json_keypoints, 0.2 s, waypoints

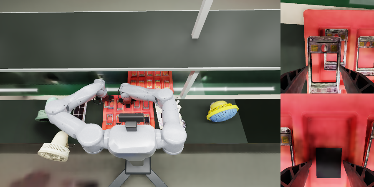R 387 76 26, 0 0 -100, 5 -100 0, 46. L 378 245 82, 0 -1 -100, 5 -100 1, 48. Camera -165 -48 1275, 47 1 -88, 0 -100 -1
{"right": {"points": [386.8, 76.0, 145.8, 385.3, 108.6, 25.8, 388.9, 43.1, 25.9]}, "left": {"points": [378.7, 245.9, 201.6, 380.2, 211.1, 81.8, 376.6, 279.2, 81.3]}}

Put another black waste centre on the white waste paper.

{"right": {"points": [385.6, 75.3, 145.2, 383.8, 107.1, 25.1, 387.2, 42.9, 25.2]}, "left": {"points": [378.7, 246.0, 201.7, 380.2, 213.5, 81.9, 376.7, 276.9, 81.5]}}
